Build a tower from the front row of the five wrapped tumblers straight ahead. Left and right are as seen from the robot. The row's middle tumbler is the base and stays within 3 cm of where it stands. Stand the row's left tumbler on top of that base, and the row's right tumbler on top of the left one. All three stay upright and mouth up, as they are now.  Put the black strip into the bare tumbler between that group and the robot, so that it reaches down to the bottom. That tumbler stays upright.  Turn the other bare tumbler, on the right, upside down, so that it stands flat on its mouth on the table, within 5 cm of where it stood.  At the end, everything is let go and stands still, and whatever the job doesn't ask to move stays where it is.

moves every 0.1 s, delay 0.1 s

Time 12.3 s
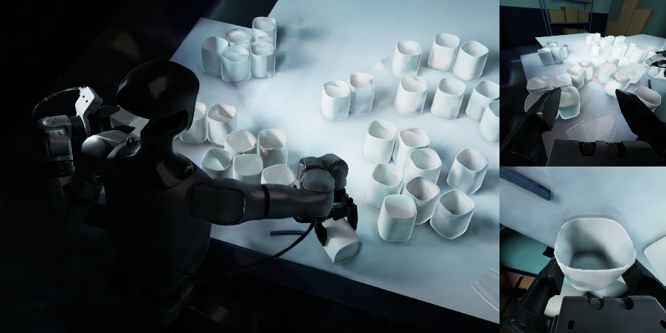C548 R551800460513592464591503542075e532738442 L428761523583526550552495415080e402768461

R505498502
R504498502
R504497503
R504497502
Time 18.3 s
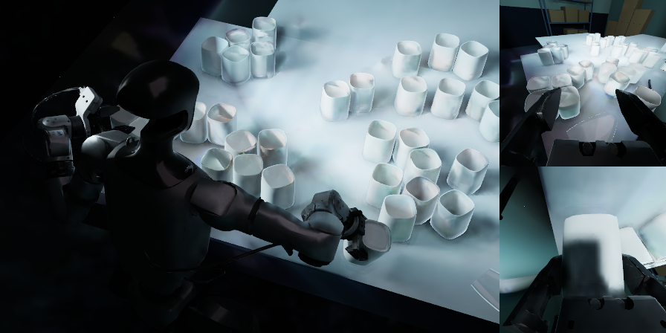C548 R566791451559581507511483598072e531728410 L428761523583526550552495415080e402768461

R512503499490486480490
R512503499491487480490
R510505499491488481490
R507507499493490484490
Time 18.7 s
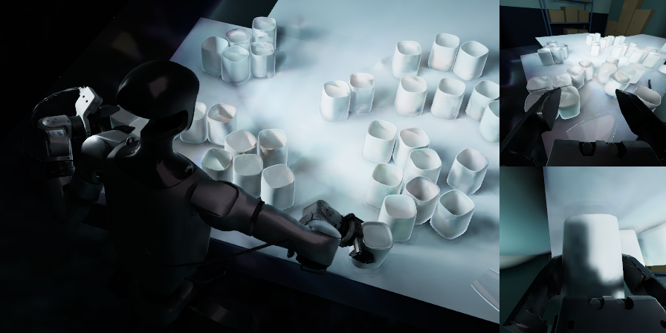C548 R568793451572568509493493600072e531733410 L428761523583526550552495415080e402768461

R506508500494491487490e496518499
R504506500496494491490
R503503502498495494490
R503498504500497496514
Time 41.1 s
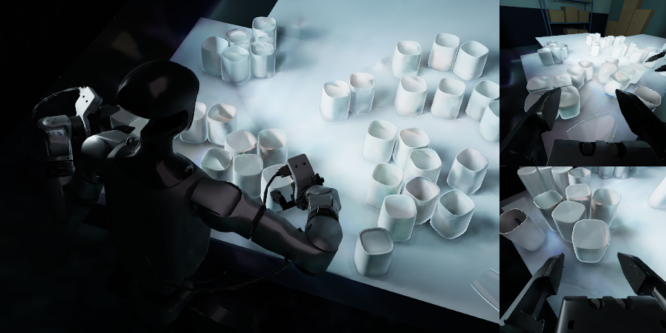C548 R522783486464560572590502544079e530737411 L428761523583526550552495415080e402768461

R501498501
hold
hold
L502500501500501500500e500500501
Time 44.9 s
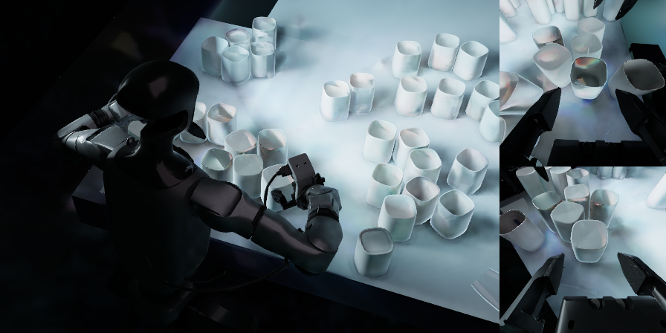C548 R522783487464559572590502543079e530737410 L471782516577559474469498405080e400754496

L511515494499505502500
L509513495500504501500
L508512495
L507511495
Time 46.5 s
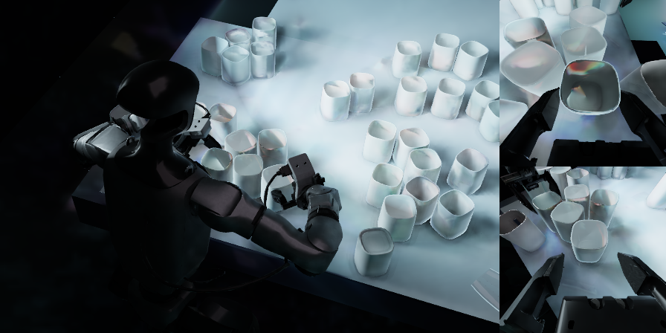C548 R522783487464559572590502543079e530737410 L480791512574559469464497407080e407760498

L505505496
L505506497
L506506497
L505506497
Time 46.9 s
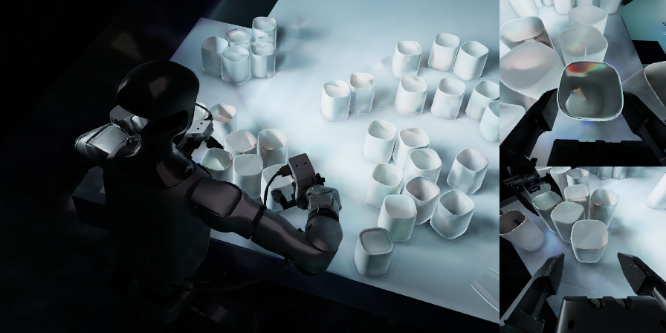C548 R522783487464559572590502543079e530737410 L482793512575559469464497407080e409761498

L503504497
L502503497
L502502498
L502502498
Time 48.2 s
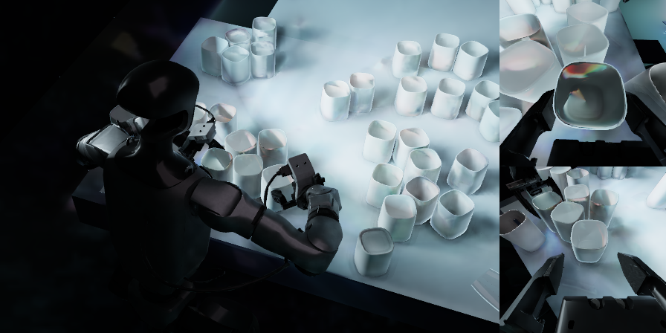C548 R522783487464559572590502543079e530737410 L483794511574560469463497407076e409761498

L500500500500500500460
L500500500500500500460
L500500500500500500460
L497495501
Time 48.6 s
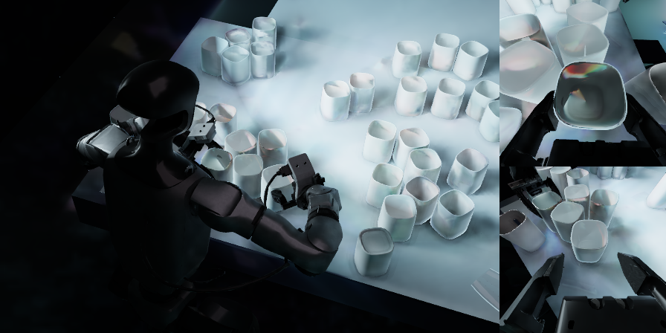C548 R522783487464559572590502543079e530737410 L483794511574560469463497407071e409761498

L493489502
L491484503
L490482503
L494487501
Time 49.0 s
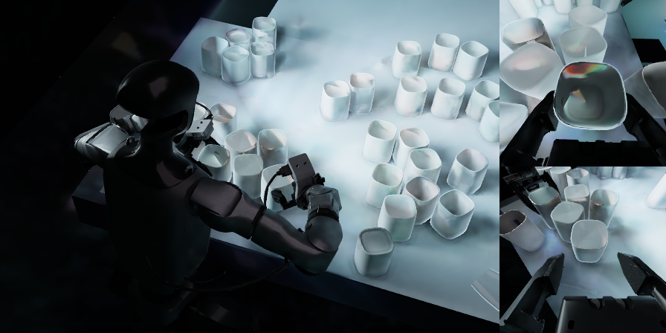C548 R522783487464559572590502543079e530737410 L481791512574560470464498407071e408760498

L497493501
L499497500
L498499501
L499499501
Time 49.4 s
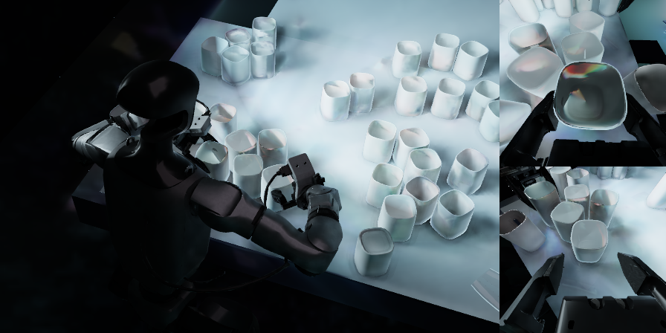C548 R522783487464559572590502543079e530737410 L480789512574560470463498407071e407759499

L499499501
L499499500
hold
hold
hold
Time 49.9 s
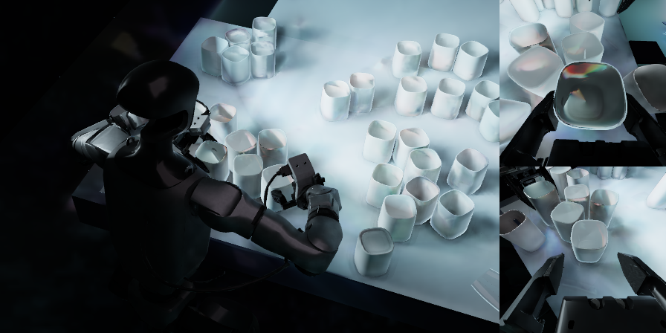C548 R522783487464559572590502543079e530737410 L480788512574560469464497407071e407759499

hold
L500488500
L499476500
L501460500
L504451499
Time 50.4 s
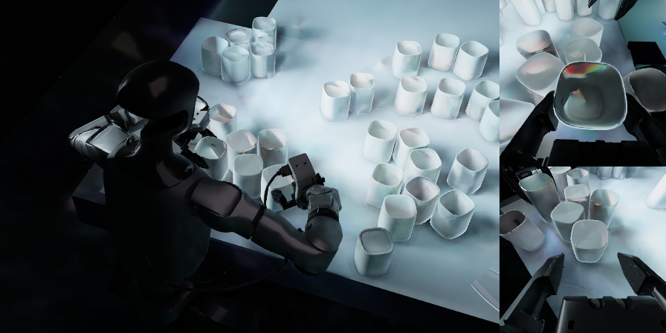C548 R522783487464559572590502543079e530737410 L479783512574560470464498407071e407757500

L515454495
L523463492
L523482491497499502490
L518497492497499503490
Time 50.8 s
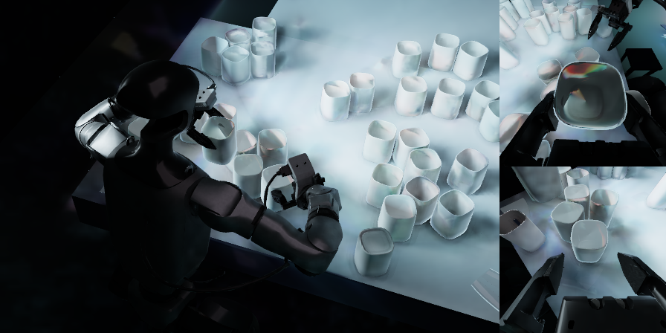C548 R522783487464559572590502543079e530737410 L486766511575559470462500407071e412752507

L515505494498499503490
L516503496
L516502497
L517502498
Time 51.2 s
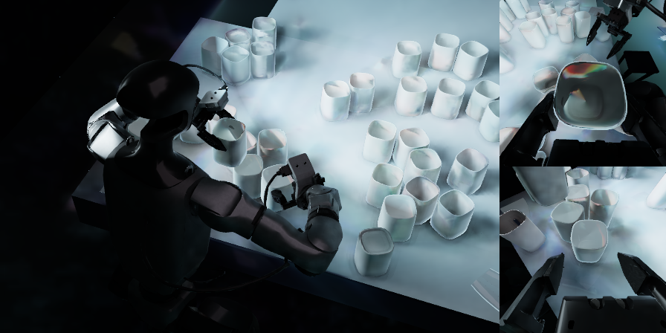C548 R522783487464559572590502543079e530737410 L491766508574559468462497408071e418752509

L514503499
L513505500
L514507500
L516507499
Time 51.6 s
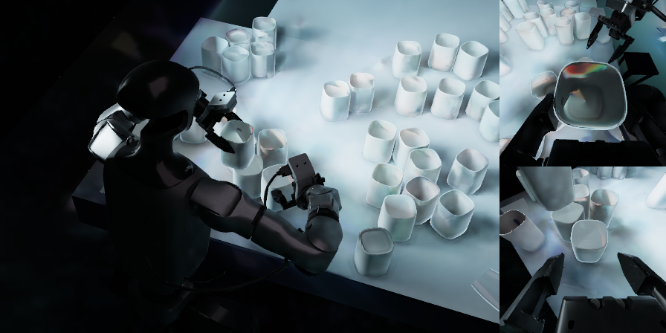C548 R522783487464559572590502543079e530737410 L497767507574559467462496408071e423753510

L517508499
L511506501
L508507501
L506509502
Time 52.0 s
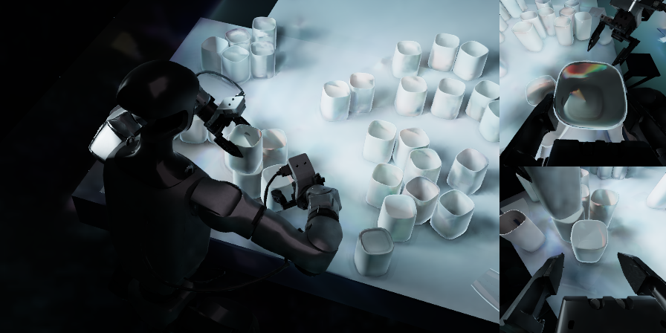C548 R522783487464559572590502543079e530737410 L500769506573560468462496407071e427754510

L505508502
L504507502
L503504502501499500514
L503502502501499500510
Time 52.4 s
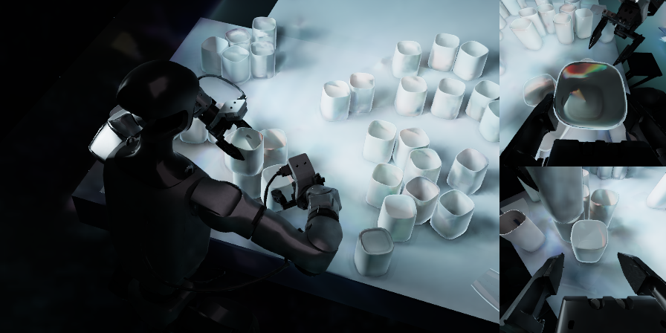C548 R522783487464559572590502543079e530737410 L501771506573560468463496407071e427755510

L502501501501500500508
L502501501
L502501501
L502501502
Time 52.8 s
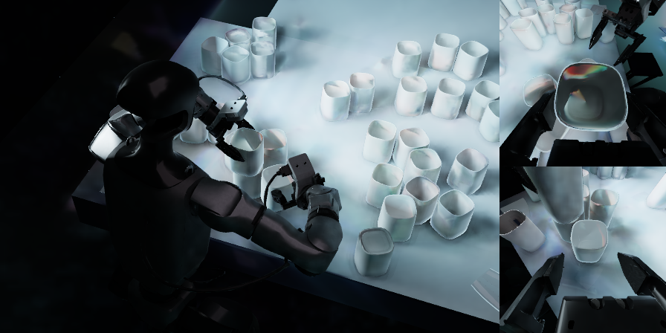C548 R522783487464559572590502543079e530737410 L501771506573560468463496407079e427755510

L501500502
L497496502
L494491503
L489484505
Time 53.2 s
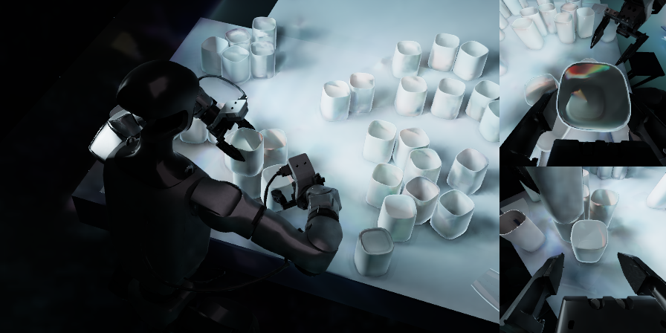C548 R522783487464559572590502543079e530737410 L501771507573561469463497407079e427755510

L485479505
L480474506498500498500
L477471507498500496500
L472464510497500493500
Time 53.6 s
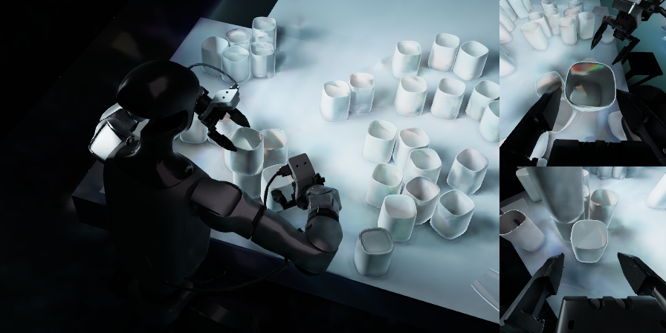C548 R522783487464559572590502543079e530737410 L496764510574560470464498407079e423751511

L468460511496501492500
L466456512496501491500
L466455512496501490500
L470461511496500491500
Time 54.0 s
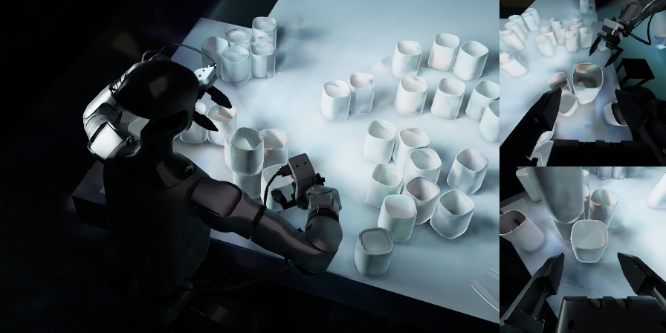C548 R522783487464559572590502543079e530737410 L485752514579553468464497407079e414747511

L475466509496500492500
L485479505497501495500
L493490502499501497500
L498497500
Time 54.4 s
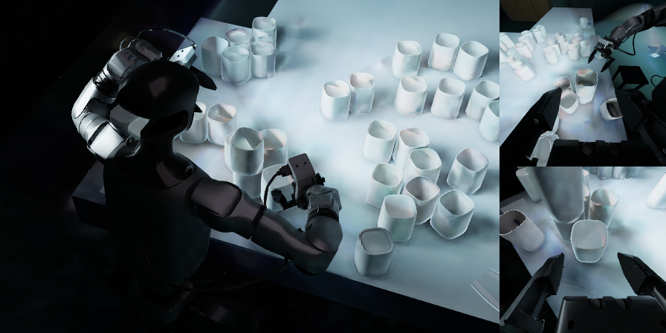C548 R522783487464559572590502543079e530737410 L478742517583545466464498407079e409743510

L498499500
hold
hold
hold
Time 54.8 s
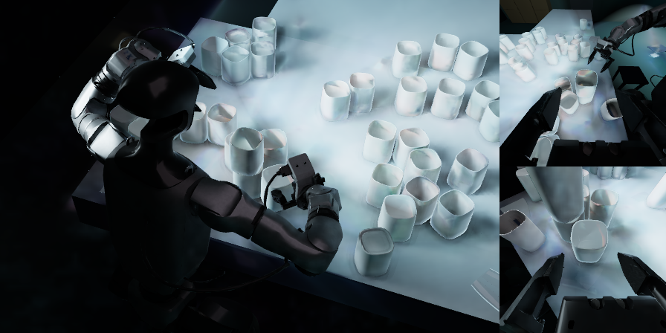C548 R522783487464559572590502543079e530737410 L477741517583545466463498407079e409743509

hold
hold
hold
R498503505
R497506509500499500500
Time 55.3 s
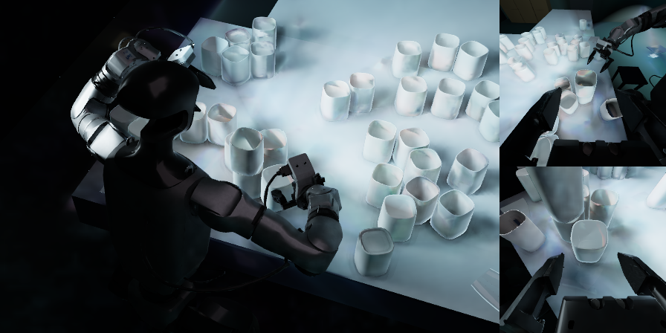C548 R522783487464559572590502543079e530738411 L477741517583545466463498407079e409743509

R496510513
R497512511499499499500
R497511510
R498510509
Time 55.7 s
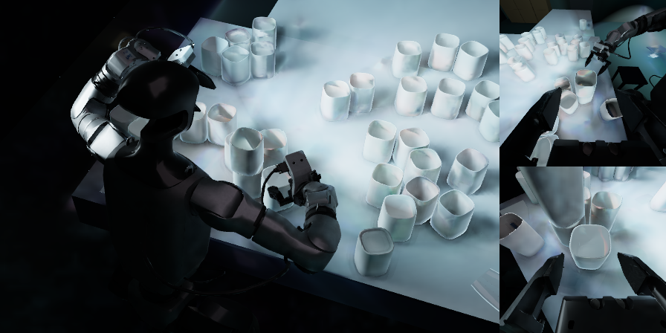C548 R520785491463558572590502544079e530741414 L477741517583545466463498407079e409743509

R498510508
R497509507
R497508507
R497507507
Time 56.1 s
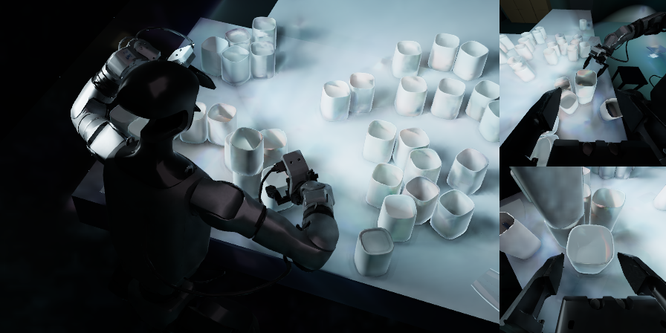C548 R519787494463558572590502544079e530744417 L477741517583545466463497407079e409743509

R498507506
R498506505
R498505505
R498505505
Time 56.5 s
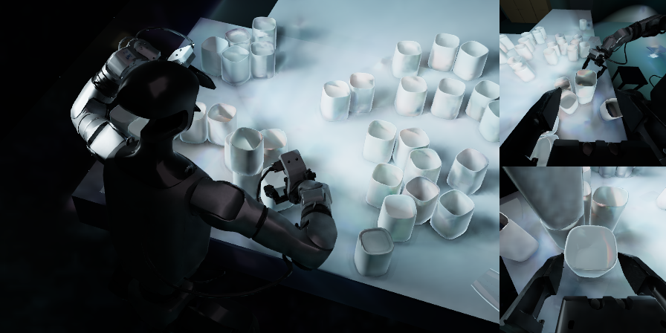C548 R518789496463559572590502544079e530746419 L477741517583545466463497407079e409743509

R498505505
R498504505
R498504505
R498504505
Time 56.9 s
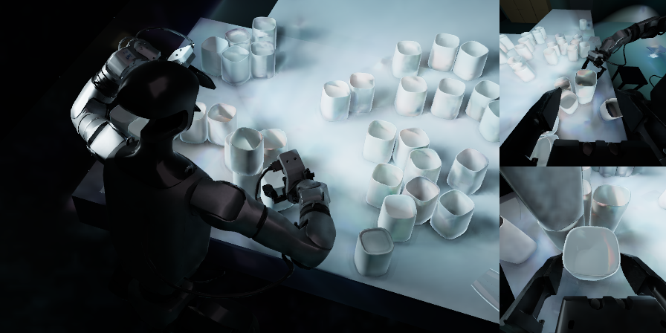C548 R517790497463559572590502544079e529747420 L477741517583545466463497407079e409743509

R498504504
R498504504
R497504505
R497503505
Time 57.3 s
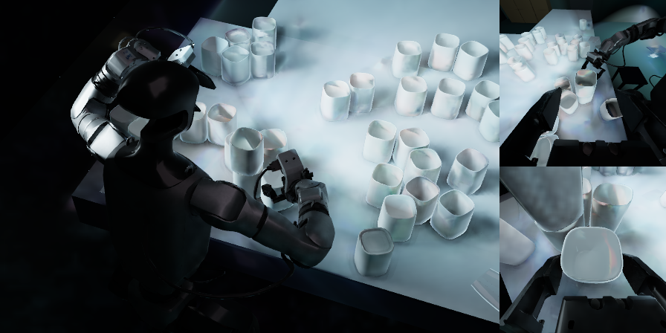C548 R517792498463559572590502544079e529748421 L477741517583545466463497407079e409743509

R497503505
R498503504
R498502503
R499501501
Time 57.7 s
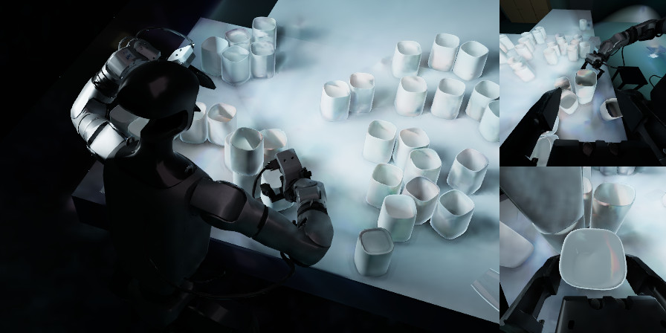C548 R516792500463559572590502544079e529749423 L477741517583545466463497407079e409743509

hold
hold
hold
hold
hold
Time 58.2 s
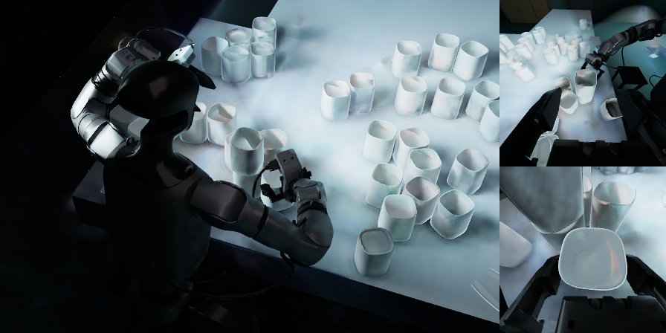C548 R516793500463559572590502544079e529749423 L477741517583545466463497407079e409743509

R499500501500499500460
R500500501500499500460
R500500501500499500460
R500500500500500500460
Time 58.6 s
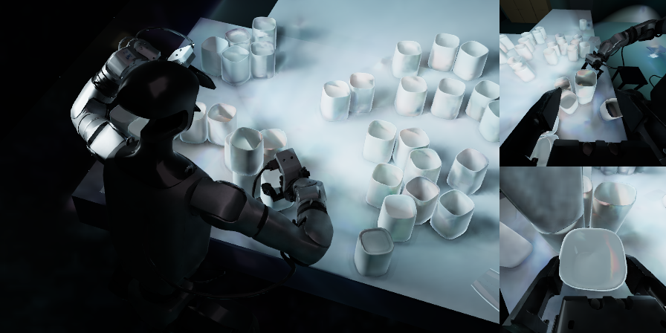C548 R516793500463559572589501545072e529749423 L477741517583545466463497407079e409743509

R500500500500500500460
R503495498
R505489497
R508484496
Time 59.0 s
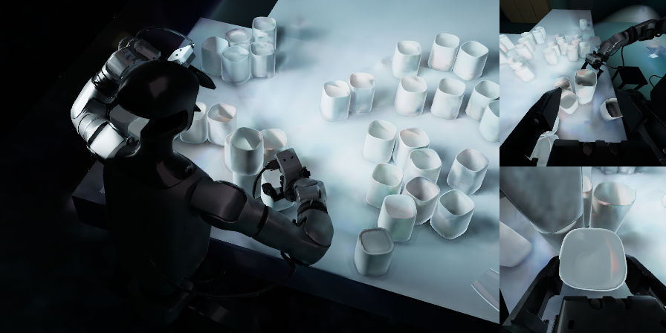C548 R517792500464560571589501545072e529748423 L477741517583545466463497407079e409743509

R508480497
R504485499
R501491501
R499495502
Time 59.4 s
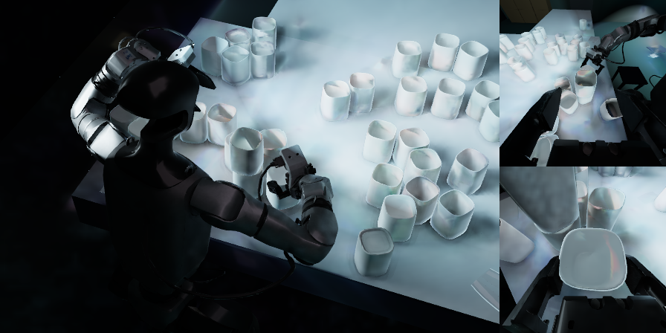C548 R519788498464561571589501545072e530745421 L477741517583545466463497407079e409743509

R500496502
R500496501
R500496501
R500497501
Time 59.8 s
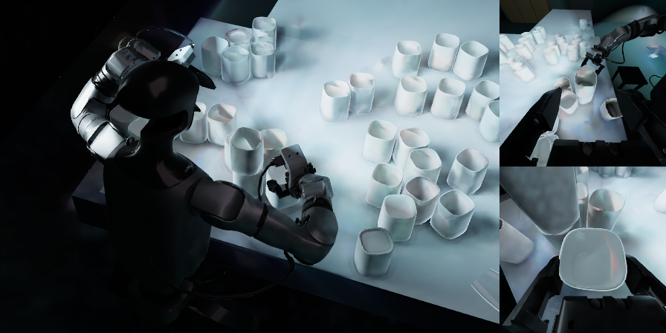C548 R519788498464560571589501545072e530745421 L477741517583545466463497407079e409743509

hold
hold
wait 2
R503488499500499500490
R505476498500498500490
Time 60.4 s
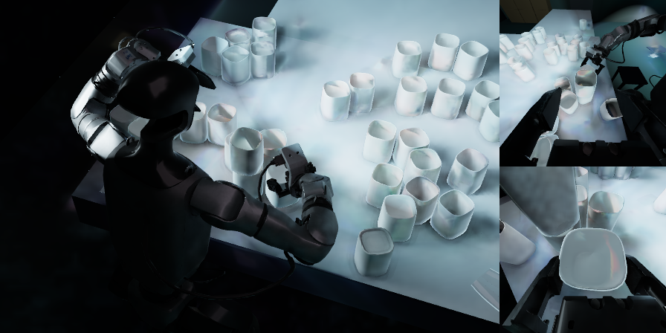C548 R519787499463560571589501545072e531744421 L477741517583545466463497407079e409743509

R505458498500497500490
R502448498500496501490
R500442499500496501490
R497441499500496501490
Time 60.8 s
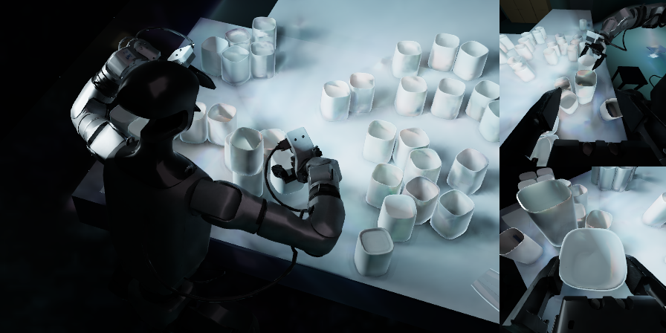C548 R522772498461560570588500548072e533736421 L477741517583545466463497407079e409743509

R495443500500497502490
R494444501499497502490
R484454506499497502490
R477463510498497502490
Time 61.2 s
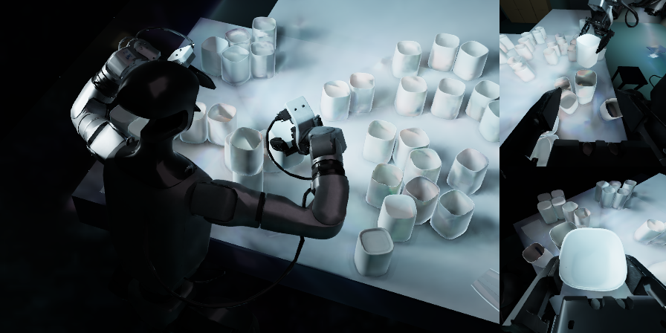C548 R519750500457559569585499553072e535727423 L477741517583545466463497407079e409743509

R478483510497498502490
R482495508497499502490
R488503506
R487502507499500500490
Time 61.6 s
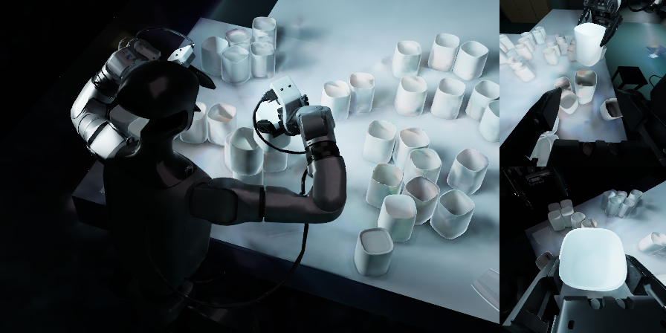C548 R511743503454559566582501557072e535724430 L477741517583545466463497407079e409743509

R487501508
R487501509500499500490
R488501508
R489503508
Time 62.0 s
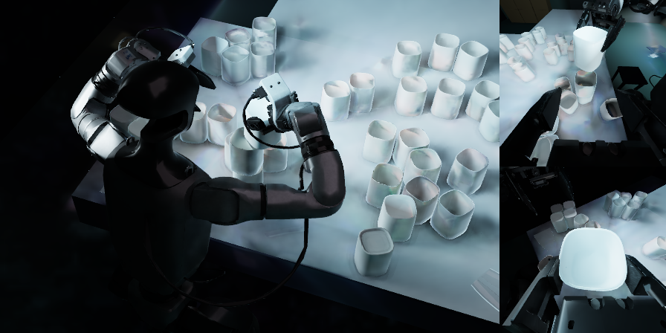C548 R506743505452559565581501558072e535725434 L477741517583545466463497407079e409743509

R489505508
R488507508499500500490
R487506508
R490505507
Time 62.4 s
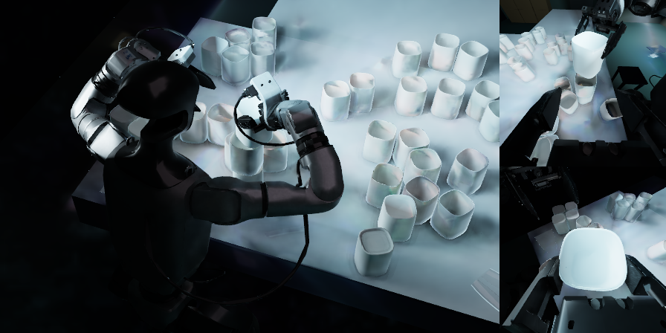C548 R501744507452559565581501559072e535726437 L477741517583545466463497407079e409743509

R493508506
R496511505500500500490
R498510504
R501508504
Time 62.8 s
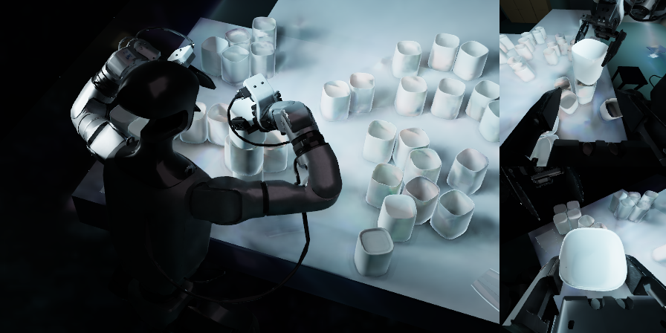C548 R497747508451559564580502560072e534727440 L477741517583545466463497407079e409743509

R503504504501501500514
R502503503500501500509
R502501503500501500508
R502502503
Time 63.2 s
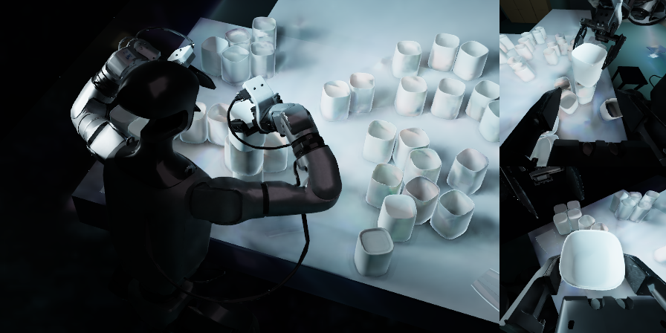C548 R497748509450559564580502560079e534728440 L477741517583545466463497407079e409743509

R503502503
R503502502
R503501502
R505496499
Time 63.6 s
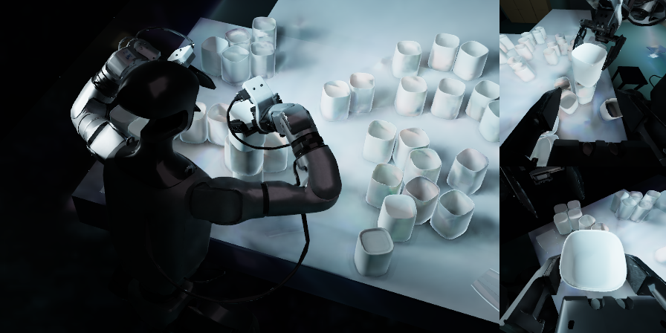C548 R497748509450559564580502560079e534728440 L477741517583545466463497407079e409743509

R506492496
R508486491
R508481488
R509475484
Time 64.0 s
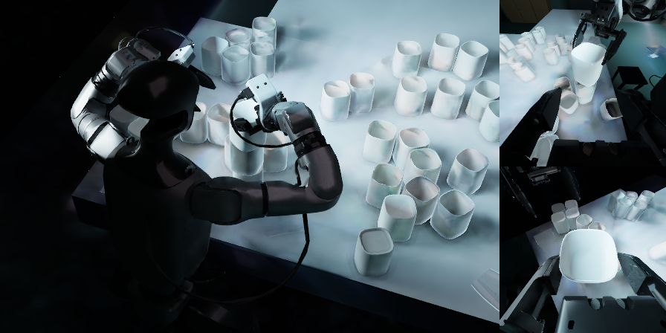C548 R500745507453560565581500559079e534726438 L477741517583545466463497407079e409743509

R509471481
R511465478
R513461477
R513464479
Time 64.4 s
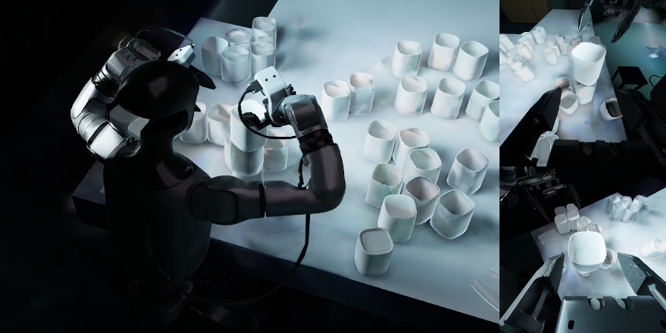C548 R505734501453560565581499559079e535720433 L477741517583545466463497407079e409743509

R511470482
R508484490
R505494496
R502500499
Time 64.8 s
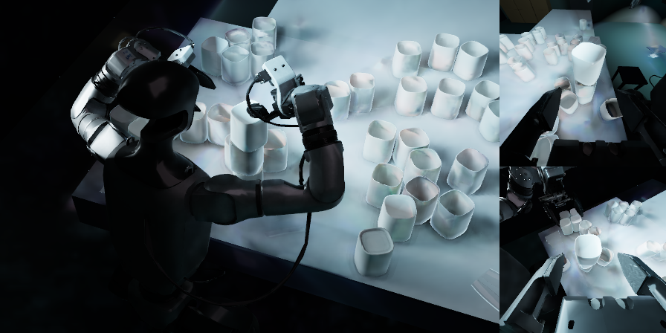C548 R507725496451559564580501560079e534714429 L477741517583545466463497407079e409743509

R502500500
R502500500
R502500500
hold
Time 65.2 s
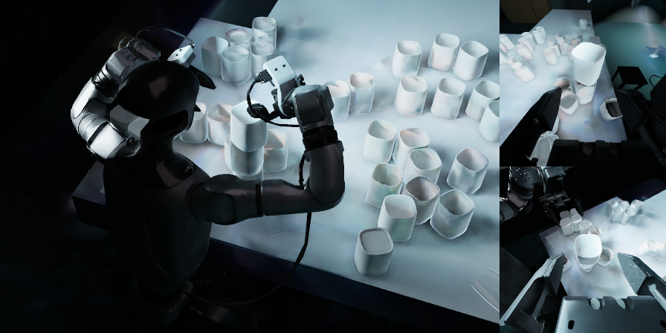C548 R508725496451559564580502560079e534714429 L477741517583545466463497407079e409743509

hold
hold
hold
hold
